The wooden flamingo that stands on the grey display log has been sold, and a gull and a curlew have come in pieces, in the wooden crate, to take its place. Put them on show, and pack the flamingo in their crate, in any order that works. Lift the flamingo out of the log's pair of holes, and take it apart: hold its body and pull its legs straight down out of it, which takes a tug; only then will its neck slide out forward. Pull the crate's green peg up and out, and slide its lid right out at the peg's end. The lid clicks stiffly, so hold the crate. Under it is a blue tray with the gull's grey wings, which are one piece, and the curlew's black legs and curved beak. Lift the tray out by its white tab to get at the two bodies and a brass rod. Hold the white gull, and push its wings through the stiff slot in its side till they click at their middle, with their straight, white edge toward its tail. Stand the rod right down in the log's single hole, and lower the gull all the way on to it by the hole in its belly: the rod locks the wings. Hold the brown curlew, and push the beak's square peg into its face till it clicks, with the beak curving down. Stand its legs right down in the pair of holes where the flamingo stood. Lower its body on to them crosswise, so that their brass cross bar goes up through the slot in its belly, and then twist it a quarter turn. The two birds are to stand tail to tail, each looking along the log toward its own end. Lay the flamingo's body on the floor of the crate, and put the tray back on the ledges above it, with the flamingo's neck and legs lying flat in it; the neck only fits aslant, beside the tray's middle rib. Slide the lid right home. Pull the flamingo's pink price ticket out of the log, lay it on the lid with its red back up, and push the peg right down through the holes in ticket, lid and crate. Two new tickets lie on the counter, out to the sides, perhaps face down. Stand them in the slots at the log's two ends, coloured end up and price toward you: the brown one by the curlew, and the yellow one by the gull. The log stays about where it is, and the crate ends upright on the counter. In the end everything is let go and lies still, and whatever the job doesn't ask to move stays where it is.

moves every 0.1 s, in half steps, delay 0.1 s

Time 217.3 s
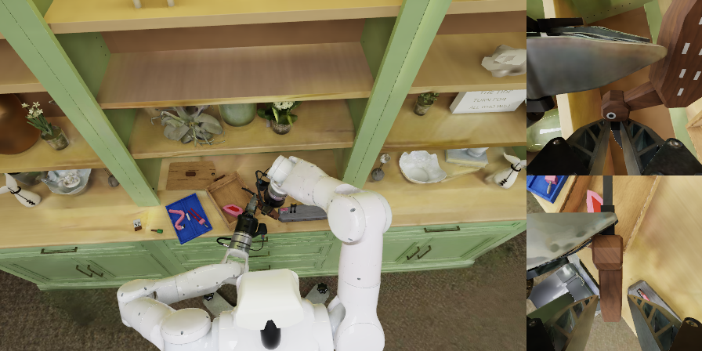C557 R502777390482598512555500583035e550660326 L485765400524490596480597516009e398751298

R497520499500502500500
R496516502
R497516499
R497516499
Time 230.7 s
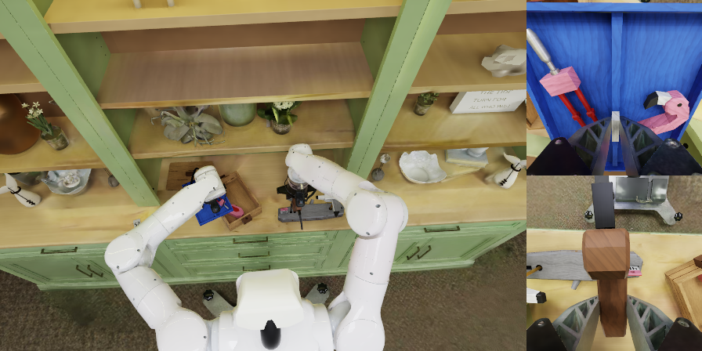C557 R526774399499600510400500492026e562665330 L437785407480592533412498452007e403714322

L560528526497496497493
L557526525497494497493
L556526521497496497493
L549526517498496496493e547488527
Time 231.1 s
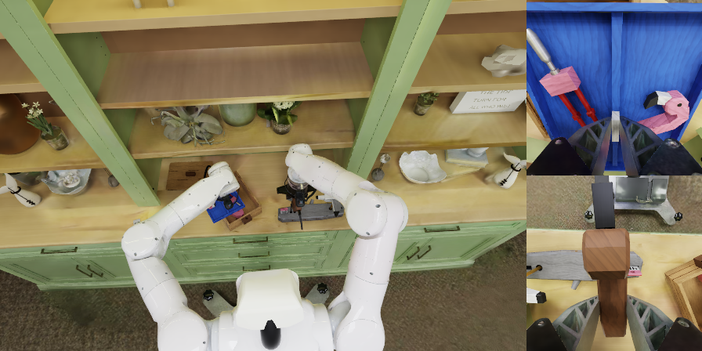C557 R526774399499600510400500492026e562665330 L448789412481593530414499449007e412712329

L532518512e532480518
L519510513
L521510512500498500493
L524512509
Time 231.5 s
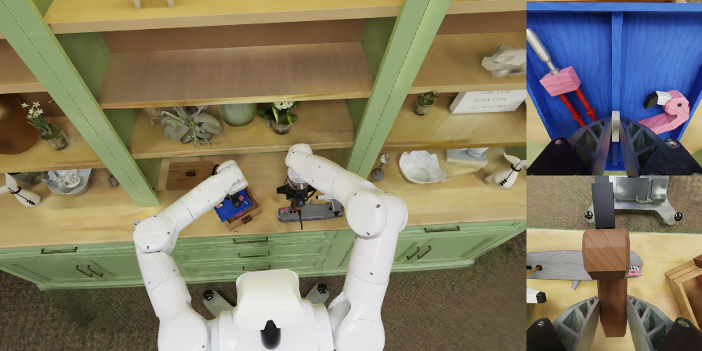C557 R526774399499600510400500492026e562665330 L455793415482594529415500447007e419710333

L519512507497498499493
L516510506e522484510
L511506504e516478506
L505502506
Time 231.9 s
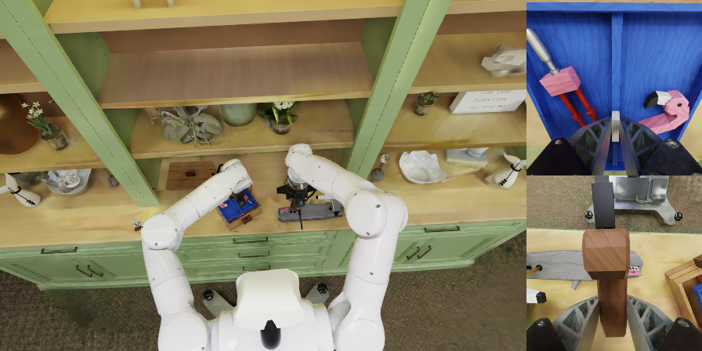C557 R526774399499600510400500492026e562665330 L458794415482594528415500447007e423710335

L508506507500498500493
L514508507
L508506503
L505504502e507488501
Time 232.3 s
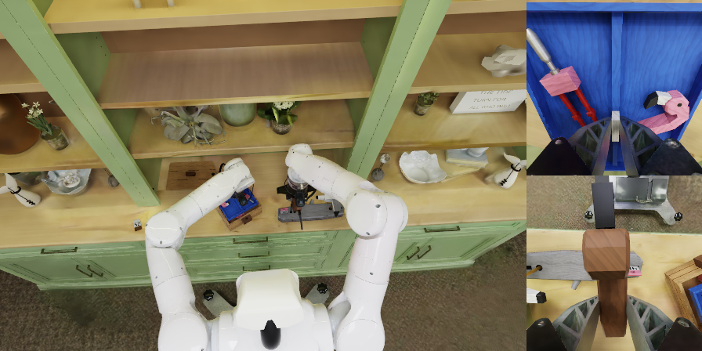C557 R526774399499600510400500492026e562665330 L460795416482594528416500446007e425708336

Le504488500
hold
hold
hold
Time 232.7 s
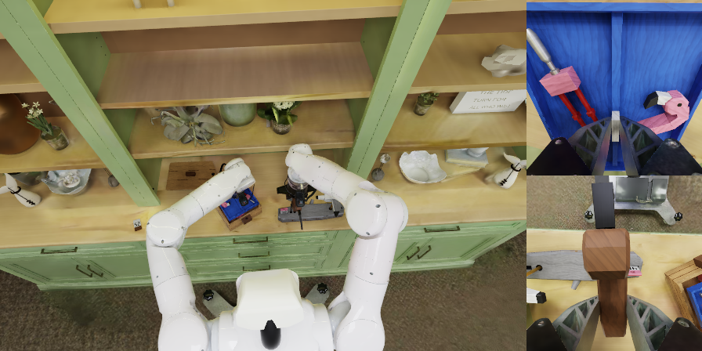C557 R526774399499600510400500492026e562665330 L460795416482594528416500446007e426707336

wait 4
L498502501
hold
L497504499
L497508499
L497512499e503490501
L497514499e504490500
L496510500
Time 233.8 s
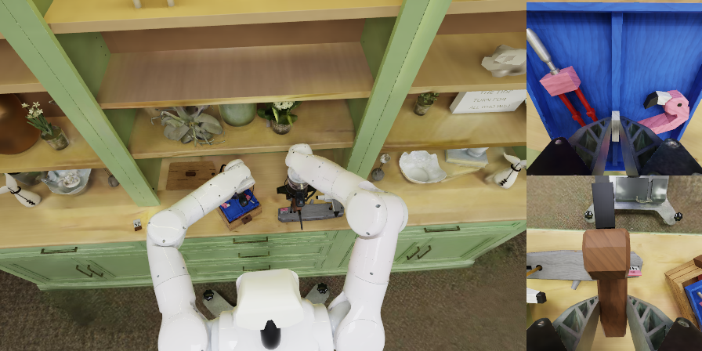C557 R526774399499600510400500492026e562665330 L460797417482594528416500446007e427707336

L500510500
L501512497
L499514498
L499516498
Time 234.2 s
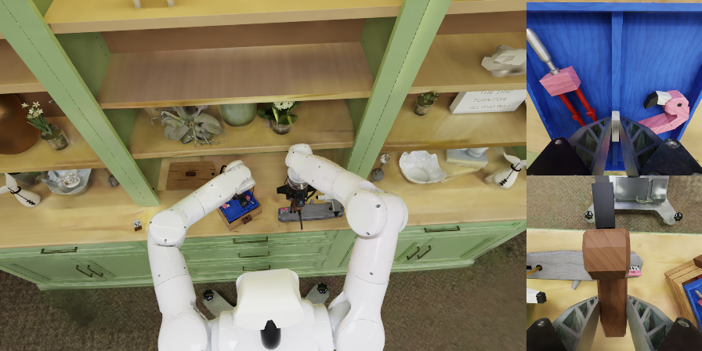C557 R526774399499600510400500492026e562665330 L460799417482594528416500446007e427707336

L499514498
L499514498
L500516500
L500516500
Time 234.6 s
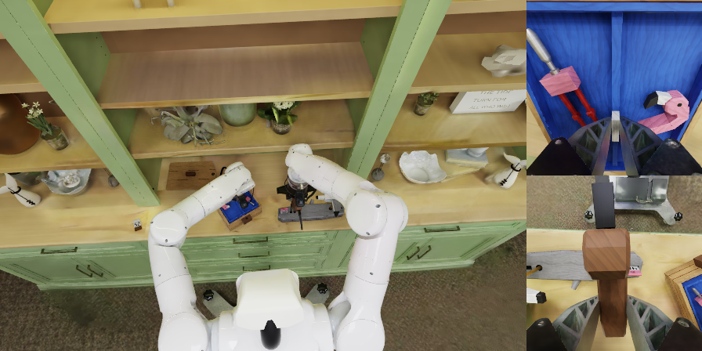C557 R526774399499600510400500492026e562665330 L460801417482594528416500446007e427708336

L501514497
L499514498
L499514498
L499514498
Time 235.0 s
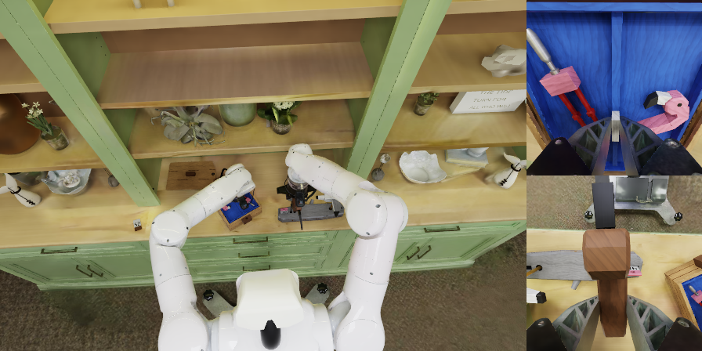C557 R526774399499600510400500492026e562665330 L460804417482594528416500446007e428709336

L500512500
L500508500
L501504497
hold
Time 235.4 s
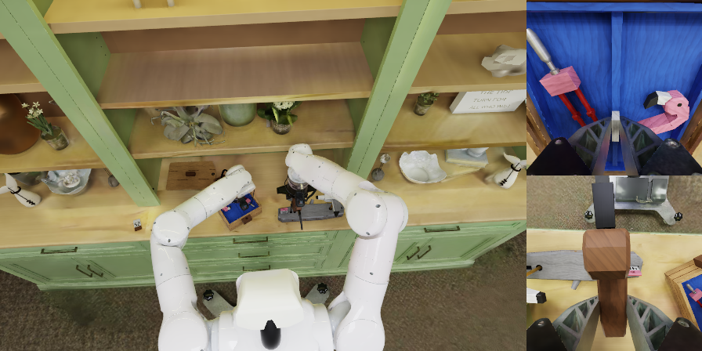C557 R526774399499600510400500492026e562665330 L460806417482594528416500446007e428710337

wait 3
R499506513499502498490 L499502498499500498514
R498514525498504496490 L500502500499500498512
R498516529 L500500500500500500509
R500516524499504498490
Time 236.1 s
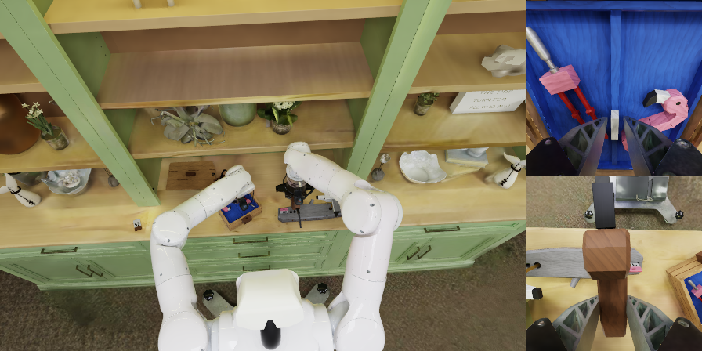C557 R525776402500600509400501493026e560667332 L460806417482594528416500446017e428710336

R501514522 L505488496
R502512519498502496490 L506476493
R503506512 L507466492
R502502504e509510505 L506466493
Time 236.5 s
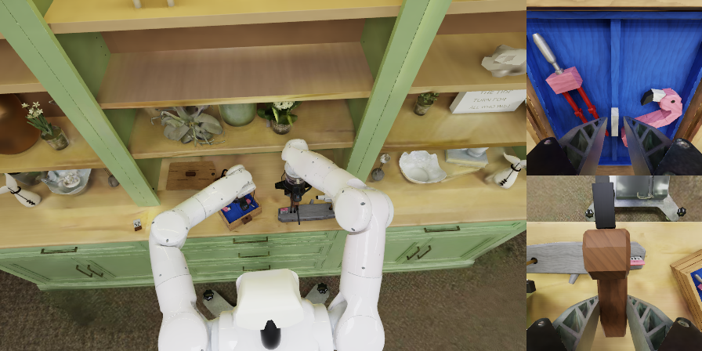C557 R525778406502600508400502495026e557671335 L460803416482594528416500446018e427709336

Re517508503 L506476493
R496502502 L504480494
R496502502 L504482494
L505482496
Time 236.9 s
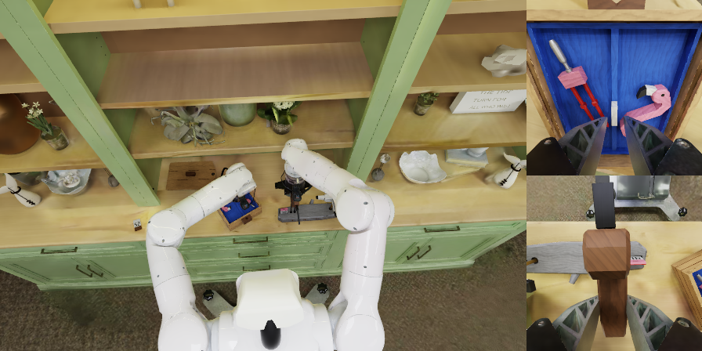C557 R525778406502600508400503495026e558672335 L461798414482594528416500446018e426706336

L503484497
L503488497e504480498
L504488498e504478498
L501488497
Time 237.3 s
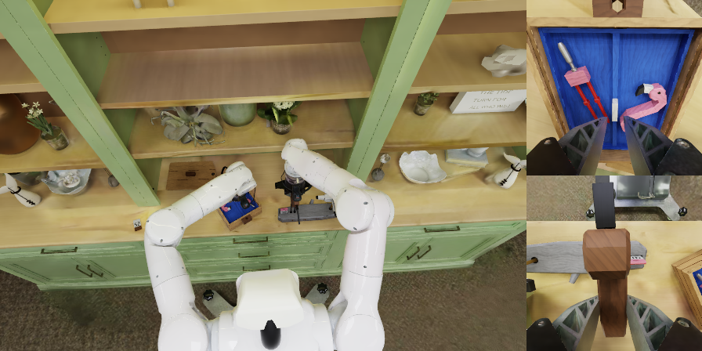C557 R525778406502600508400503495026e558672335 L462795414482594528416500446018e426703335

L503488497
Re511504500 L501494497
Re511504500
hold
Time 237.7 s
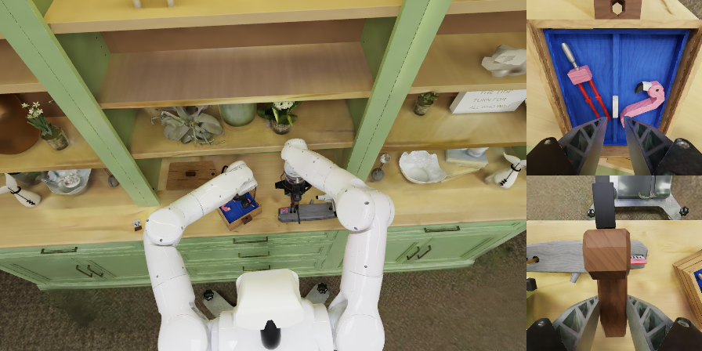C557 R525778407503600508400503495026e559673336 L462794413482594528416500446018e426702335

hold
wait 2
R501502497
R502504495
R501506493
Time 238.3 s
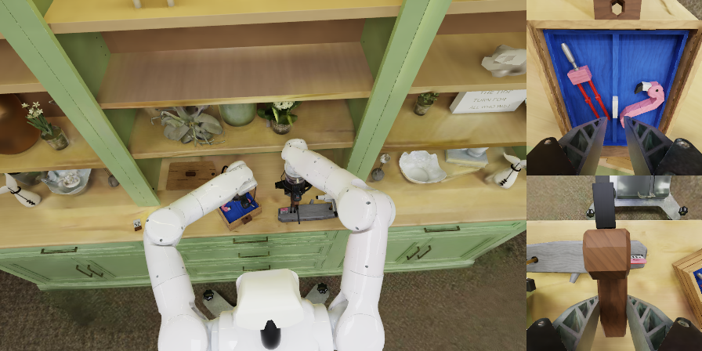C557 R526779406503600508400503495026e560673336 L462794413482594528416500446018e426702335

R502506495
R500506496
R501508497
R501510497e512510503
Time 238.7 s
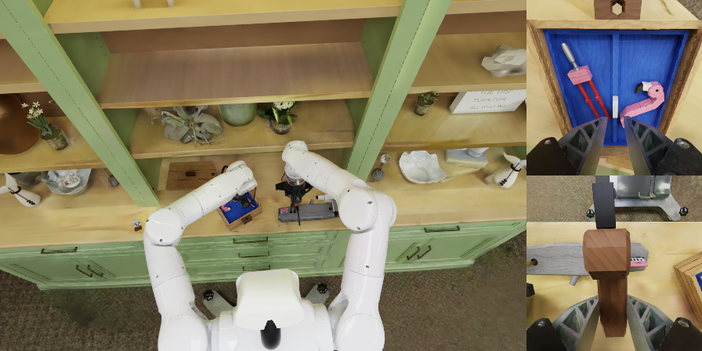C557 R526780406503600508400503495026e560673336 L462794413482594528416500446018e426702335

R501512497e513512505
R496514495
R497512497
R498514496
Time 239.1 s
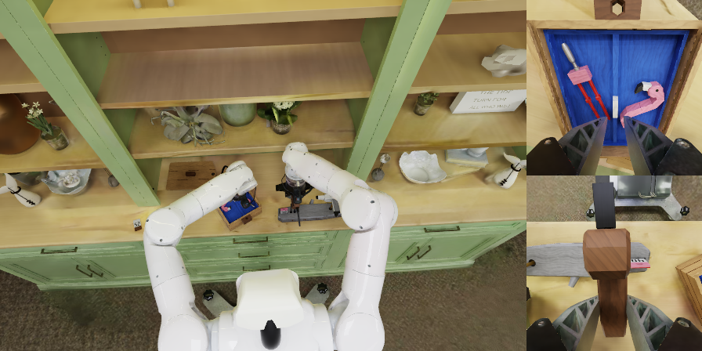C557 R526782406503600509400503495026e562675336 L462794413482594528416500446018e426702335

R497514499
R498514496
R500500500500500500490
R500500500
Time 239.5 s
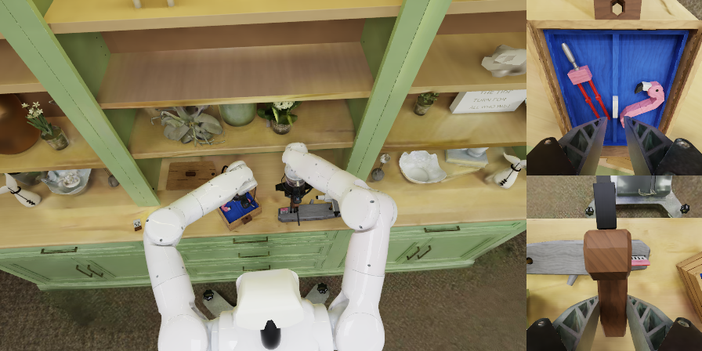C557 R526782407502600510400503496026e562675337 L462794413482594528416500446018e426702335

hold
hold
hold
hold
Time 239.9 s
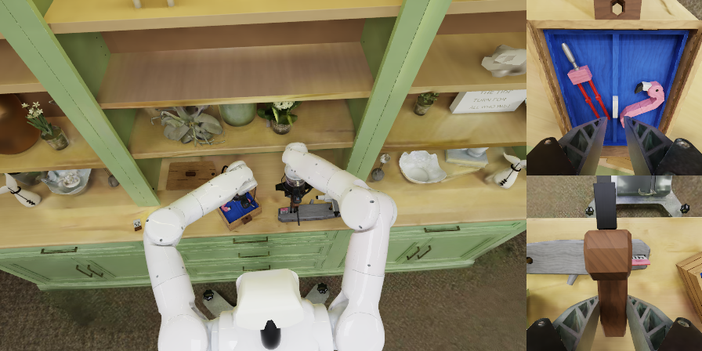C557 R526782407502600509400503495026e562675337 L462794413482594528416500446018e426702335

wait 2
R502498499
R502496499
R500494500
R500492500
R501492502
R501494502
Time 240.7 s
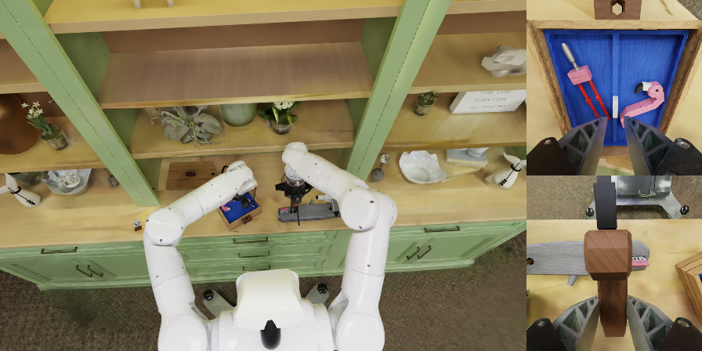C557 R526782407502600509400503495026e562675337 L462794413482594528416500446018e426702335

hold
R501496502
hold
hold
hold
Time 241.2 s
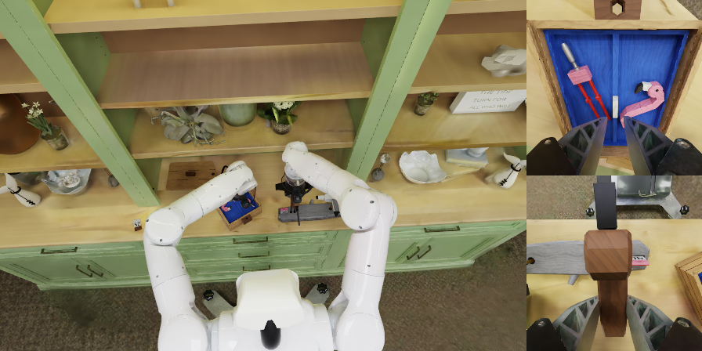C557 R526781407502600509400503495026e562675336 L462794413482594528416500446018e426702335

hold
R499502498
R500504496
R499504494
R499504494501500502490
R499506494
R499508492499498503490
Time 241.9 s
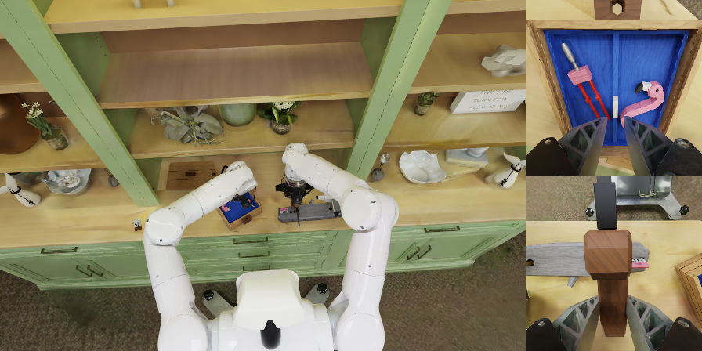C557 R526782406502600510400502495026e562675336 L462794413482594528416500446018e426702335

R499514492
R500500500500500500490
hold
hold
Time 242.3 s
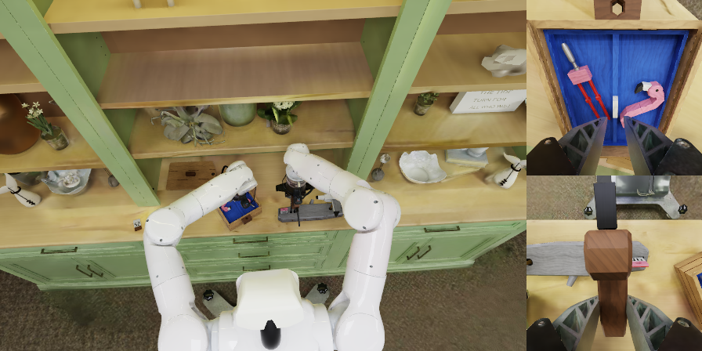C557 R526782406501599510400501495026e563674336 L462794413482594528416500446018e426702335

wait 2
R500500500
R500496500
R500494500
R501492502
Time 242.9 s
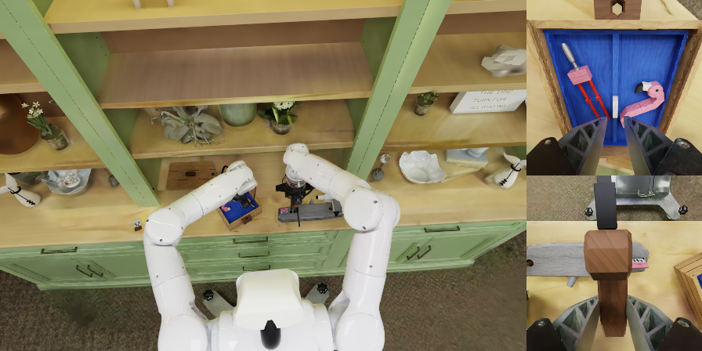C557 R526781406501600510400502495026e563674336 L462794413482594528416500446018e426702335

R499494503
R499494503
hold
hold
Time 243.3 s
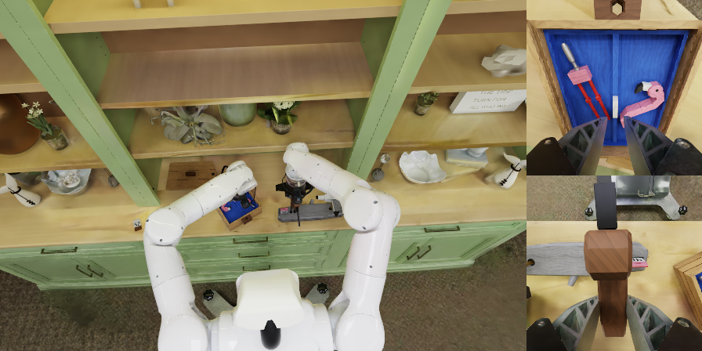C557 R526781406501600510400502495026e563674336 L462794413482594528416500446018e426702335

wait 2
R499500498
R500500496501498502490
R501502493
R499502494499500503490
R498506495
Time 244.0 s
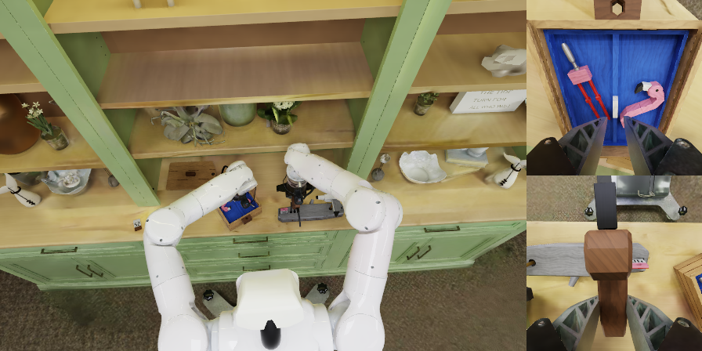C557 R526781405501600510400501494026e564674335 L462794413482594528416500446018e426702335

R497508497
R497512499
R497512499
R499516498
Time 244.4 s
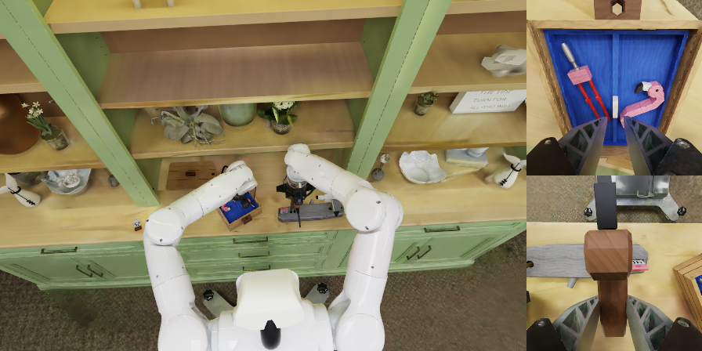C557 R526781405500600510400501494026e564674335 L462794413482594528416500446018e426702335

R500500500
R500500500500500500490
hold
hold
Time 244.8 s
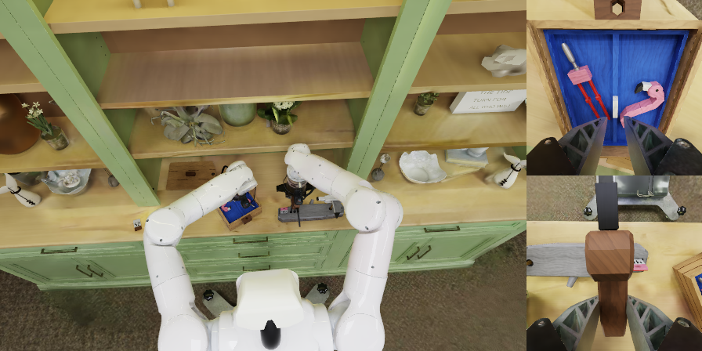C557 R526781405500599510400501494026e564674335 L462794413482594528416500446018e426702335

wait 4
R500498500
R500496500
R500494500
R499492498
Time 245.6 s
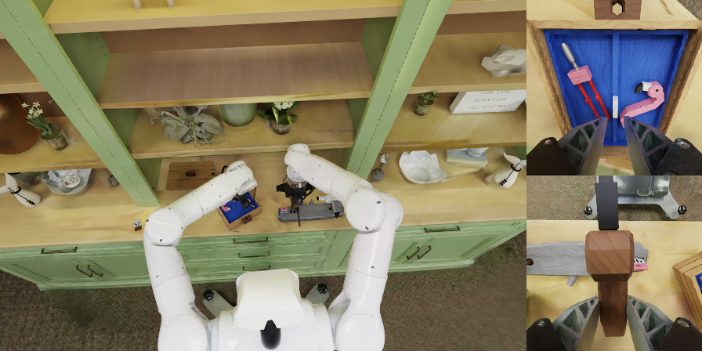C557 R526781405500599511400501494026e564674335 L462794413482594528416500446018e426702335

R500494500
R500496500
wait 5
R499500503
R499504503
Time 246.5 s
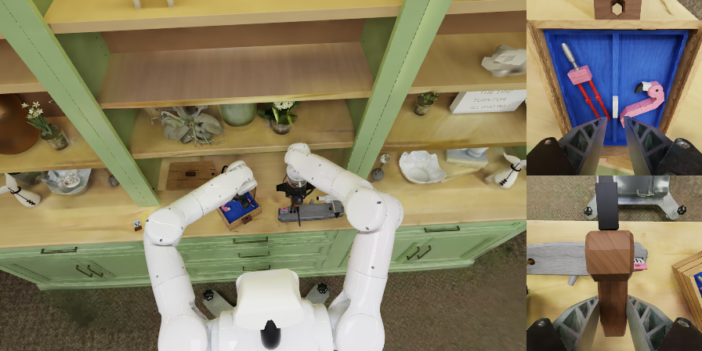C557 R526780405500599510400501494026e564673335 L462794413482594528416500446018e426702335

R496506502498500501490
R498510501
R498510501
R497512499
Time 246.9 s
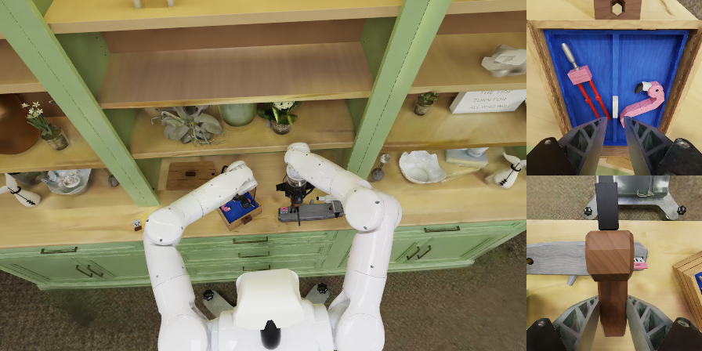C557 R526781406500600510400501494026e564674336 L462794413482594528416500446018e426702335

R498512501
R499516498
R500500500
R500500500500500500490
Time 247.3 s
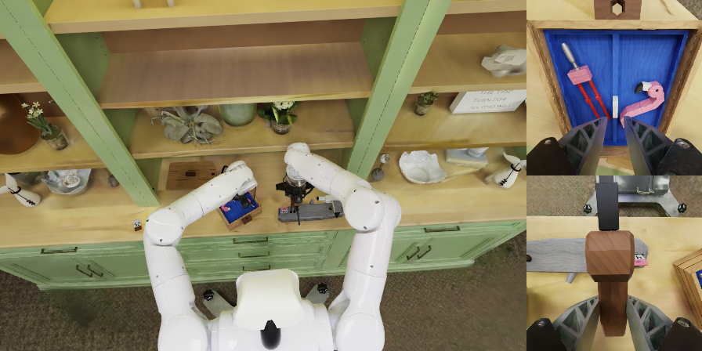C557 R526781407500599511400500494026e564675336 L462794413482594528416500446018e426702335

hold
hold
hold
hold
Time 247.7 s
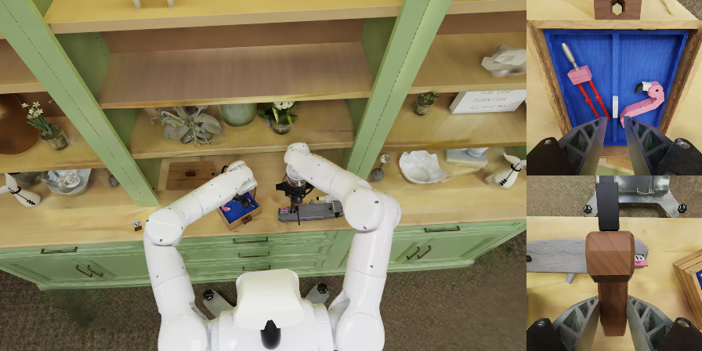C557 R526781407500599511400501494026e564675336 L462794413482594528416500446018e426702335

R500498500
R500496500
R500494500
R502494499
R502494499
R502496499
hold
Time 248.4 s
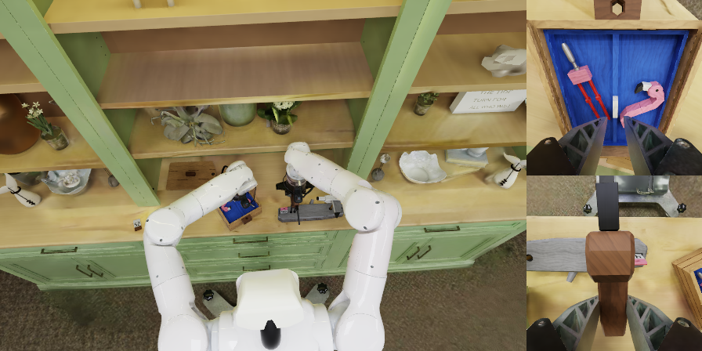C557 R526780407500599511400501494026e564674336 L462794413482594528416500446018e426702335

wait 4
R500500496
R500502491
R500504489
R500506489
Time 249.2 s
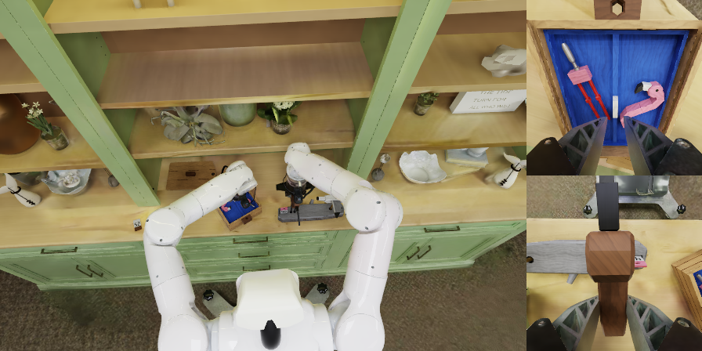C557 R526780406500599511400500494026e564674335 L462794413482594528416500446018e426702335

R501508493
R501510497
R500510500
R499512498
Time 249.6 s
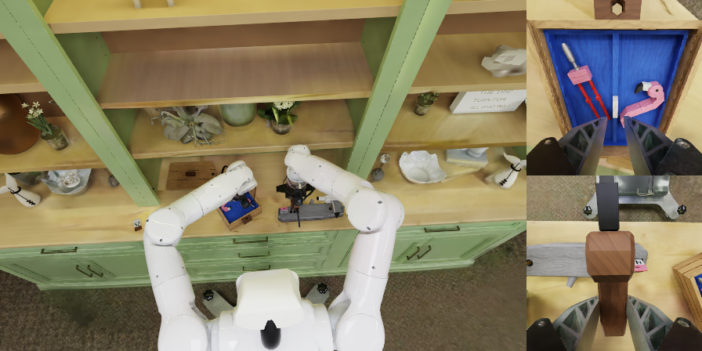C557 R526781405500599511400501494026e565674335 L462794413482594528416500446018e426702335

R499514498
R500518500
R500514500e507514506
R500510500
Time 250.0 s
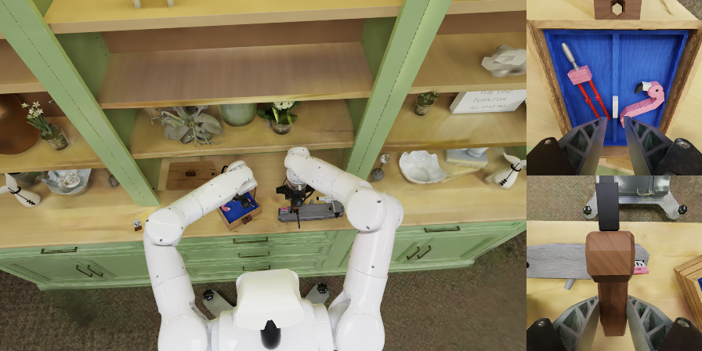C557 R526784405500599511400501494026e565675336 L462794413482594528416500446018e426702335

R497510499
R499510498
R500500500
hold
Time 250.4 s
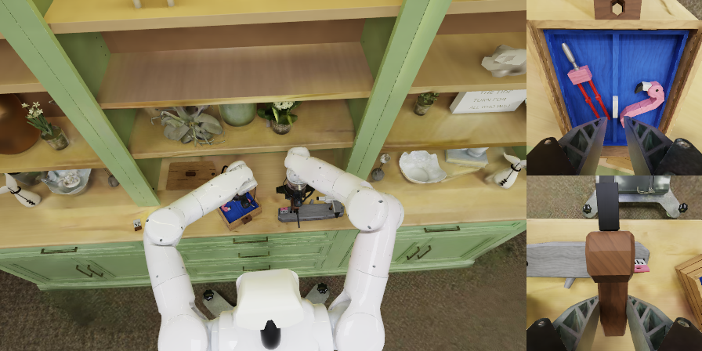C557 R526784405500599512400500494026e566676336 L462794413482594528416500446018e426702335

hold
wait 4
R498502501
R498504501
R500504500502502499490
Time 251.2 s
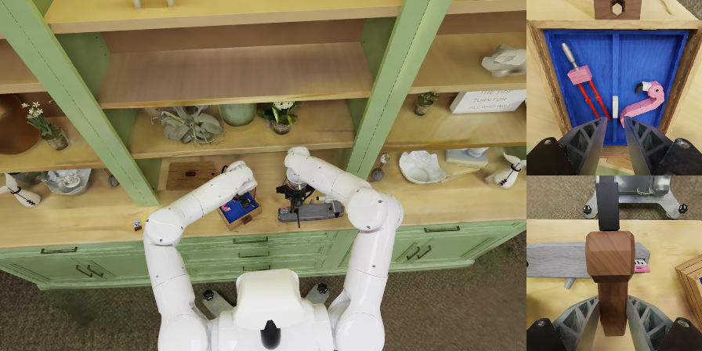C557 R526784405500599511400501494026e566676336 L462794413482594528416500446018e426702335

R500506500
R501506497500504500490
R501506497498506501490
R501506497498506501490
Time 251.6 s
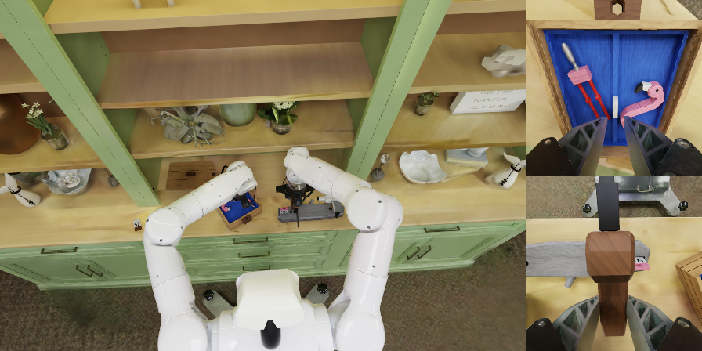C557 R526784406500599512400501497026e565676336 L462794413482594528416500446018e426702335

R501506497500506500490
R500506496500506500490
R501506493498506501490
R501506493498506501490
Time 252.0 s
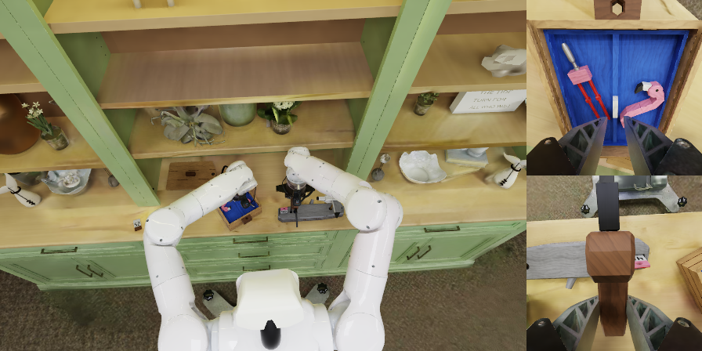C557 R526784406500599512400500502026e565676336 L462794413482594528416500446018e426702335

R500506496500508500490
R500506496499508498490
R499506494497506499490
R502506495498508501490
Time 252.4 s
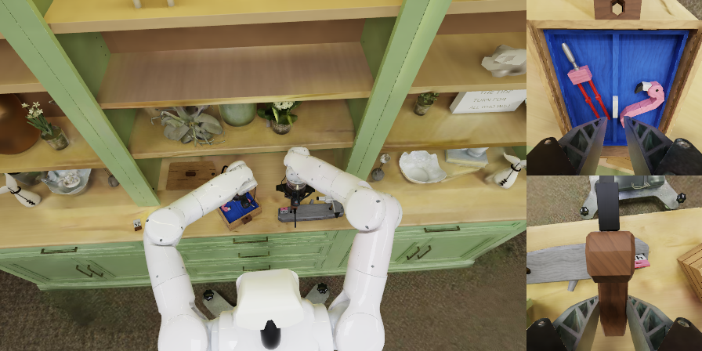C557 R526784406501599512400501506026e565675336 L462794413482594528416500446018e426702335

R503506497500508500490
R503506497500508500490
R502506495498510501490
R502506495498512501490
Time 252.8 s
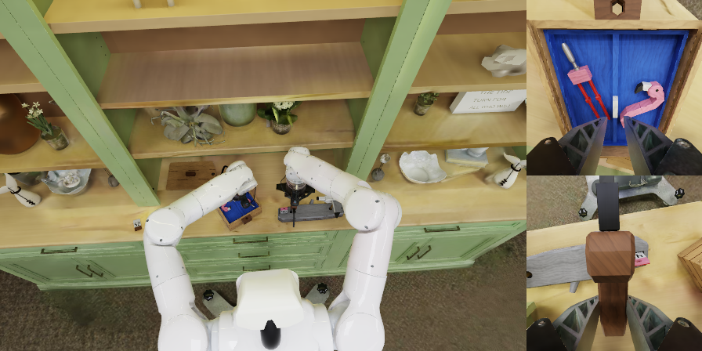C557 R526784406502599512401500512026e564675336 L462794413482594528416500446018e426702335

R503506497500512500490
R503506497499514498490
R504506494497516499490
R504506494498516501490e506508504
